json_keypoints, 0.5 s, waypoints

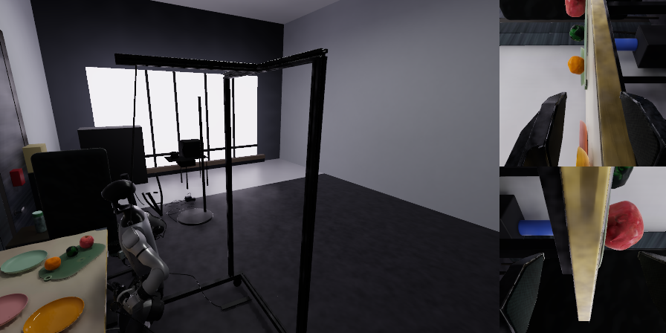R 135 -303 -9, 96 -26 -2, 2 0 100, 70. L 103 77 7, 44 -90 0, -1 0 -100, 40. Camera -40 1221 850, -42 -87 -26, -90 44 0
{"right": {"points": [19.6, -271.7, -6.2, 134.4, -303.4, -53.7, 136.3, -303.6, 36.2]}, "left": {"points": [50.9, 185.0, 6.3, 103.1, 76.8, -23.4, 103.4, 77.1, 36.4]}}

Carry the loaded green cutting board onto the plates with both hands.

{"right": {"points": [60.6, -279.4, -19.3, 176.8, -296.5, -76.0, 181.7, -297.0, 25.7]}, "left": {"points": [51.0, 185.0, 6.4, 103.1, 76.8, -23.0, 103.5, 77.1, 36.0]}}
